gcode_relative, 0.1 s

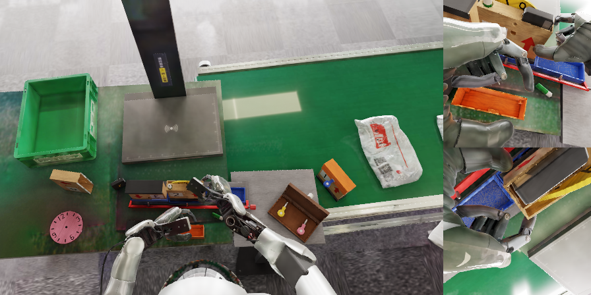R 466 43 109, 2 70 -71, 100 -5 -1, 39, tips 23 109 120, 23 157 123, 2 108 56, -15 114 66, -36 110 60. L 315 77 146, -32 -73 -60, -93 35 7, 37, tips 21 -110 125, 23 -157 127, 2 -109 60, -15 -115 69, -37 -114 64. Camera 73 -34 1300, 43 -1 -90, -3 -100 -1

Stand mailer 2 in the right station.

T1 G91 G1 X0.2 Y0.0 Z4.9 A0.0 B0.0 C0.0 S0.0
T2 G91 G1 X0.0 Y0.0 Z0.0 A0.0 B0.0 C0.0 S37.1
